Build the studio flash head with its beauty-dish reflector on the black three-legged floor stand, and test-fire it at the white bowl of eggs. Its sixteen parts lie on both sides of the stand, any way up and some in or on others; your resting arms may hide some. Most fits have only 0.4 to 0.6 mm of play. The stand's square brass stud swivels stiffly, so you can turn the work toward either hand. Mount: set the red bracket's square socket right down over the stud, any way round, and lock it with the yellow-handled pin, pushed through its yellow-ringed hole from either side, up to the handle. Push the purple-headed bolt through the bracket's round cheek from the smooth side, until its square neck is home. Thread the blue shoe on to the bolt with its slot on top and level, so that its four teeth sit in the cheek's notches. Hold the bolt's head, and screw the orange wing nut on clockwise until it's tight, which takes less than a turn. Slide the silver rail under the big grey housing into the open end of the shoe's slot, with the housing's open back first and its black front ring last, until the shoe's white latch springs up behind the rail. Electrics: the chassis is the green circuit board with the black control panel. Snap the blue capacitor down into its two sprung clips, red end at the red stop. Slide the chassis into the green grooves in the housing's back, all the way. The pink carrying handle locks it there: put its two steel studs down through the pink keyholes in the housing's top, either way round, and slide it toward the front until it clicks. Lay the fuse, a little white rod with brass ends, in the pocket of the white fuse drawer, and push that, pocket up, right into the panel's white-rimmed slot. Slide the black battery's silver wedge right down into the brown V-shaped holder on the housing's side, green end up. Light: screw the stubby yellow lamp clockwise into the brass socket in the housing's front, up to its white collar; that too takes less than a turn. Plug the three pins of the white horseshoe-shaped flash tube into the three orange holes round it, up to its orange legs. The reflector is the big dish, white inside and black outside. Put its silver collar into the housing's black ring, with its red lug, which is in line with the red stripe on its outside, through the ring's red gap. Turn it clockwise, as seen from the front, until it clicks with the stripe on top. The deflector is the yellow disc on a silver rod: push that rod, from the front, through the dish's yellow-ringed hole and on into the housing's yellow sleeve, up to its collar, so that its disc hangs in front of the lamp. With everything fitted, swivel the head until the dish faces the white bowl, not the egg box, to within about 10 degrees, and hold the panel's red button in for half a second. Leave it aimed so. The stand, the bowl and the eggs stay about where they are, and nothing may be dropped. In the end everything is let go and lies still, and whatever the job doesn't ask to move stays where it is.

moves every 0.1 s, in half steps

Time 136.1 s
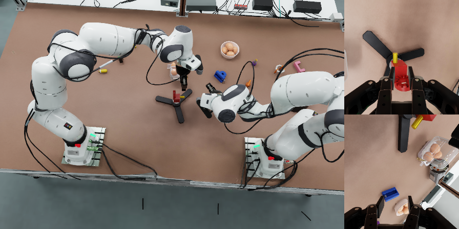C569 R559783397498571571440443556050e634653317 L518781394506595469507469405027e412671370

R576484539490506510500 L500504500
R578486541490506510500 L500504500
R588488548486508511500
R574488539490504506500
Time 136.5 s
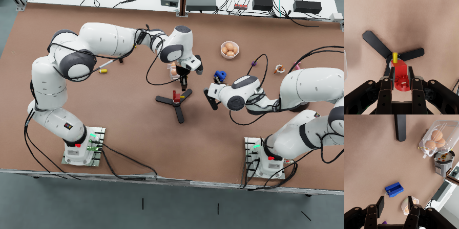C569 R568782404498576565449443565050e639653315 L518781394506595469507469405027e412671370

R578488541490506506500
R578490539490508508500
R586492545486510509500
R571494531490506506500
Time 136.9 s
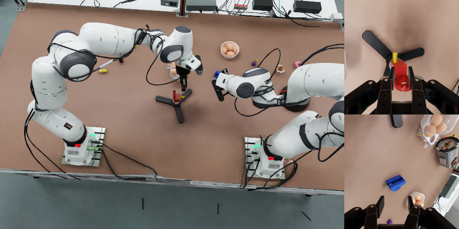C569 R577781411497580560456445571050e642653316 L518781393505595469507469405027e412671370

R573494533488508506500
R573494535486510507500
R580496545484514509500
R568494537488510506500
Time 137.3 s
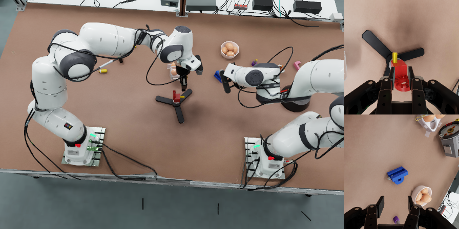C569 R587781418498584554465449579050e644653317 L518781393505595469507469405027e412671370

R568496543488510506500
R568498547488512506500
R574502555484514507500
R560504546488510504500
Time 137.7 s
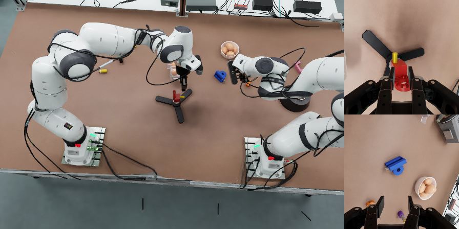C569 R597780425497588548475453585050e647653318 L518781393506595469507469405027e412671370

R558510550486512505500
R556516552484514505500
R560522560482516505500
R548520550486510501500
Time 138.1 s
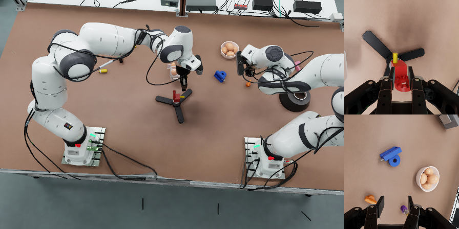C569 R606780432496591542486458590050e648654321 L518781394506595469507469405027e412671370

R552524552486510499500
R554526554484514501500
R560526556482516501500
R569528563480518499500
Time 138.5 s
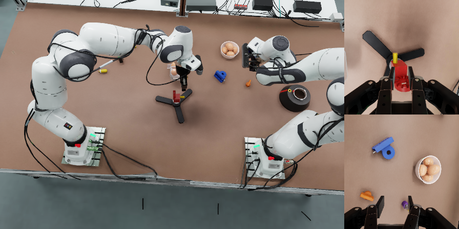C569 R614782439495593536497464593050e646654327 L518781394506595469507469405027e412671370

R571530567478520499500
R560528560480518497500
R561534564480520497500
R563540563478522497500
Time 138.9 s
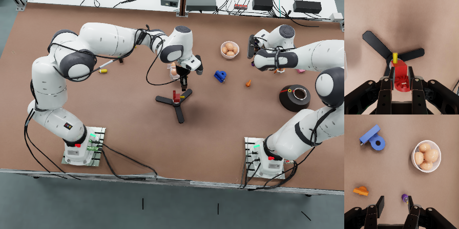C569 R623784447495596527511473596050e639655335 L518781394506595469506469405027e412671370

R558540558480520497500
R562548560478524495500
R564556559474528495500
R558552550476522495500
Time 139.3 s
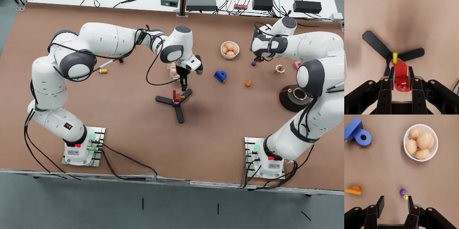C569 R631789455496598519526483595050e629659345 L518781394506595469506469405027e412671370

R554560548476524495500
R546566542476526497500
R533558529480520497500
R527560523480520497500
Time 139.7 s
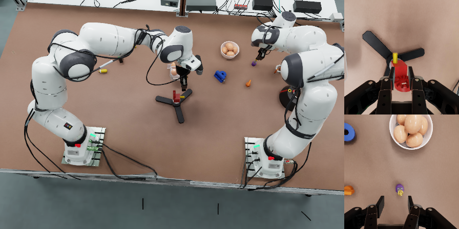C569 R637796460498599510538491592050e622665356 L518781394506595469506469405027e412671370

R521558517482522497500
R514552511484520499500
R512548508486516499500
R510544504488514498500
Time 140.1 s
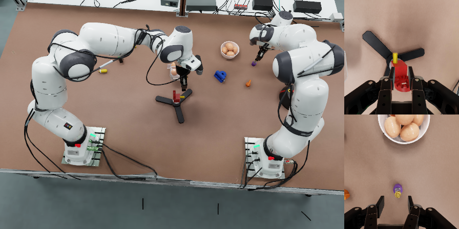C569 R638802462499600505546496589050e618669362 L518781394506595469506469405027e412671370

R508540502488512498500
R506534500490510498500
R506532500492506500500
R506532500492504500500
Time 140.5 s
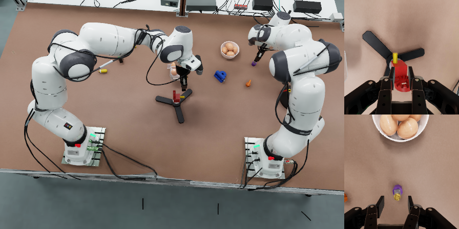C569 R638805462500600503549498587050e617672364 L518781394506595469506469405027e412671370

R508534498494504500500
R508530498494502500500
R508526498
R508520500
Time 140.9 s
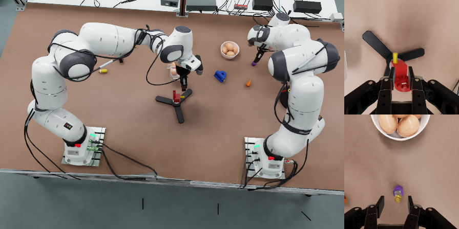C569 R638807462500600502550499587050e617673366 L518781394506595469506469405027e412671370

R508516502
R508516502
R508514500
R506510498
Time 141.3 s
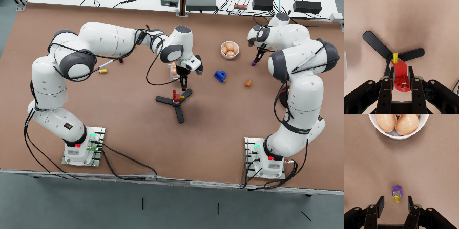C569 R639809462500600501550499587050e617674367 L518781394506595469506469405027e412671370

R502506498
hold
R498498498
R498496498
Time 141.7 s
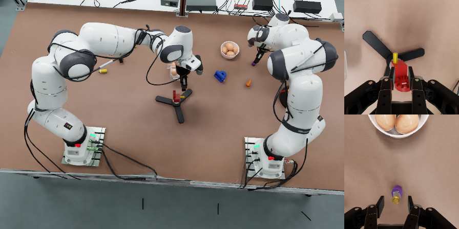C569 R639809462500600500550500587050e617674368 L518781394506595469506469405027e412671370

R500496498
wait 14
R500514498500496500500
R500532498500490500500
R500532498500492500500
R500544498500490500500
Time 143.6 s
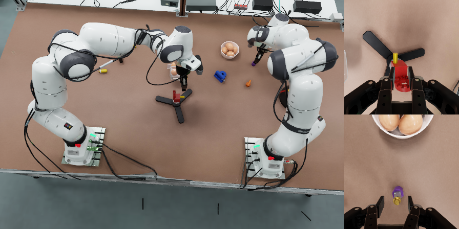C569 R638810462499600499547501588050e617675368 L518781394506595469506469405027e412671370

R504550502502492500500
R506556504502492498500
R506550506502494498500
R504546506
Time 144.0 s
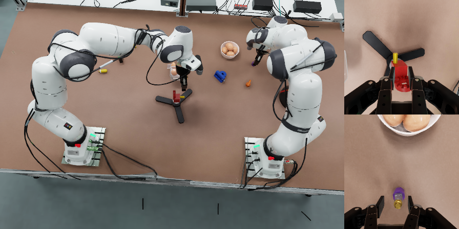C569 R638814461500600498543502590050e617676370 L518781394506595469506469405027e412671370

R502544508504496500500
R502542510504496500500
R502542510504494502500
R502544510504496502500
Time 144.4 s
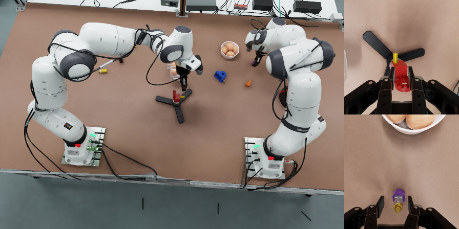C569 R639817461500600498540501592050e617677371 L518781394506595469506469405027e412671370

R502542510
R500536510
R500532510
R498526512
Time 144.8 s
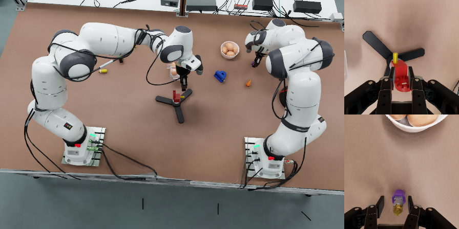C569 R639818461500600499539501592050e617678372 L518781394506595469506469405027e412671370

R498524512
R500524512
R500524512
R500522510
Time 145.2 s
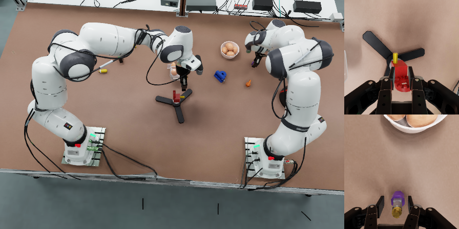C569 R639820461499600500540501592050e617679373 L518781394506595469506469405027e412671370

R502518506
R500510506
R498502506
R498496506
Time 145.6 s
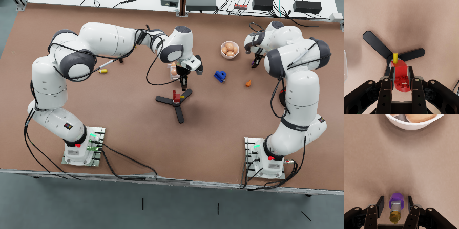C569 R639822462500600500540500592050e617680374 L518781394506595469506469405027e412671370

R498494504
R500496500
hold
R500498496
R500498496
R498498496
R498498496
R498498496
R498498496
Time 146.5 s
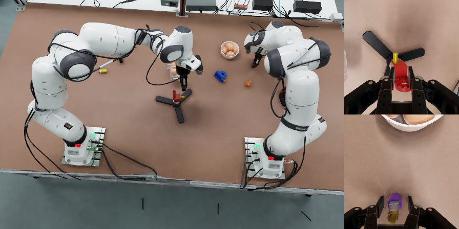C569 R639822462499600501540500592050e617680374 L518781394506595469506469405027e412671370

hold
hold
hold
R500498498500498500460
R500498498500498500460
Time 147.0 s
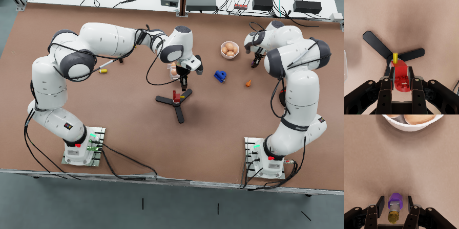C569 R639822462499600500540500592041e617680374 L518781394506595469506469405027e412671370

R500498498500498500460
R500498498500500500467
R500498498500500500473
R500498498500500500473
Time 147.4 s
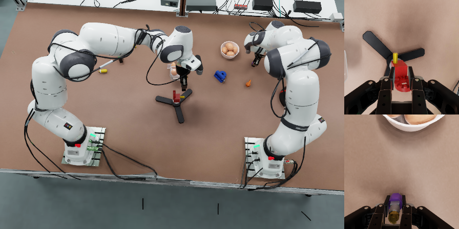C569 R639822462499600500540500592027e617680374 L518781394506595469506469405027e412671370

R500498498500500500473
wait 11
R500476498 L498494508490488506523
R500452498 L497490514481476513523
R494424496496498512490 L493484520473468519522
